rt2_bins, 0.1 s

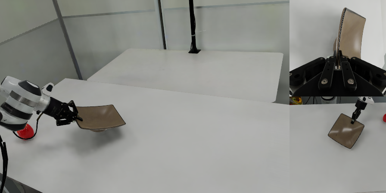R 516 263 118, 53 -29 -79, 69 -38 61, 8. Camera 49 -609 744, 62 58 -52, 59 -79 -18

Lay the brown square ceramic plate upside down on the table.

0 128 128 128 128 128 128 254
